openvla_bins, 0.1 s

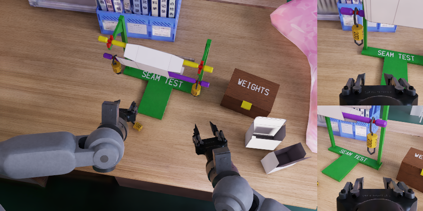R 137 60 1096, -12 -55 83, 98 -18 3, 43. L -102 -11 1128, 10 -39 92, 99 9 -7, 44. Camera 1163, 0 -39 -92

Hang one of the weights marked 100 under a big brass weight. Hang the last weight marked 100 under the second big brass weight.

130 132 129 119 127 122 109 131 132 129 117 127 122 110
